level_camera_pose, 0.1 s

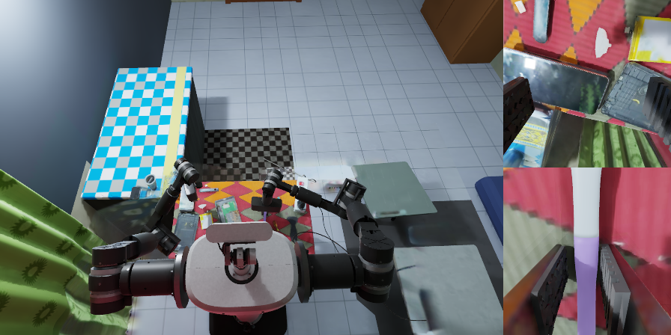R 73 1410 549, -1 100 1, 100 1 -9, 20. L -284 1290 602, 0 100 0, 30 0 -95, 69. Camera 1426, 0 86 50, 100 0 0
R518853387499600501600501491020 L429823400500600500530500405069

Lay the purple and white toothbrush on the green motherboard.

R518852387499600500600501491000
